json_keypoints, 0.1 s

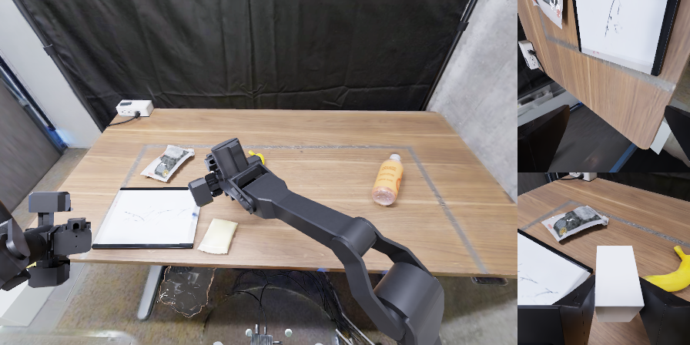R 484 154 146, 71 45 -54, 54 -84 1, 28. L 321 486 135, 66 25 -70, -73 0 -69, 86. Camera 46 38 629, 68 2 -73, 2 -100 -1
{"right": {"points": [398.9, 99.8, 210.9, 471.1, 174.0, 145.7, 497.0, 133.6, 146.0]}, "left": {"points": [241.0, 455.8, 219.2, 282.1, 486.6, 98.4, 359.3, 486.1, 171.1]}}

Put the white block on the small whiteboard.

{"right": {"points": [404.3, 152.5, 163.7, 473.8, 226.3, 98.7, 487.0, 211.2, 98.8]}, "left": {"points": [241.0, 455.9, 219.2, 282.1, 486.6, 98.4, 359.2, 486.1, 171.0]}}
